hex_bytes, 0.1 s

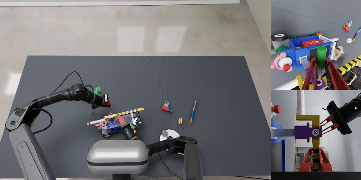R -78 985 324, -50 -2 87, 1 -100 -1, 12. L -136 977 385, 51 86 6, 83 -51 20, 12. Camera 1208, 2 89 45, 100 -2 0

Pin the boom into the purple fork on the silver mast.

800800800800800800FFF7F3804800800800800FFF
